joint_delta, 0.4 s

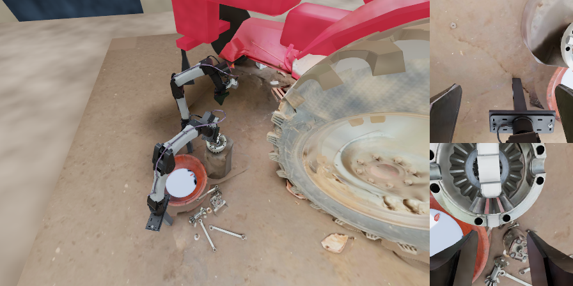R joints 62 121 116 -51 2 -14, 253 123 470, 30 47 -83, 94 -29 18, 46. L joints 12 86 110 -86 5 10, 279 372 614, 49 0 -87, 1 -100 0, 87. Camera 375 -549 1354, -10 59 -80, 99 16 0

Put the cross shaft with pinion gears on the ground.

R511550561500489487499
